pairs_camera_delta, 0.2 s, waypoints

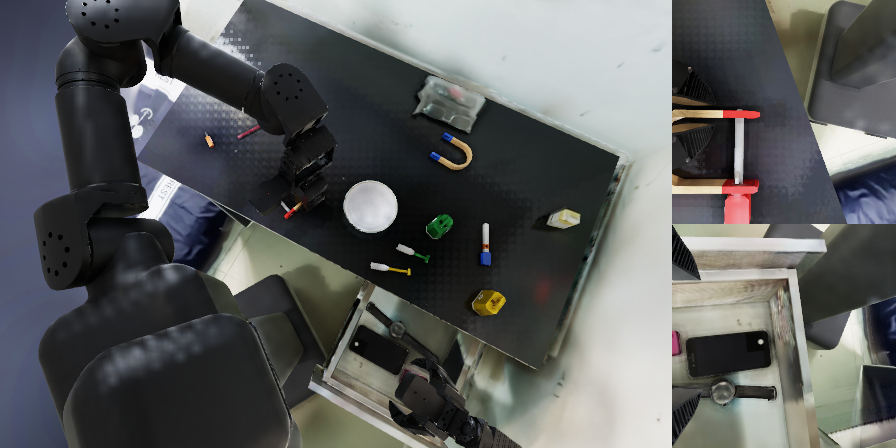R 141 335 725, -36 6 93, 56 -79 27, 83. L -81 -52 824, -13 32 94, -66 -74 16, 16. Camera 808, 0 -21 -98

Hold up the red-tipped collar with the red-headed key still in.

R: position x=-19 y=+49 z=-28 rotation rx=-0.9 ry=+5.2 rz=+9.6 grip=-41 | L: position x=+0 y=+0 z=+1 rotation rx=-0.3 ry=+0.2 rz=-0.1 grip=-16
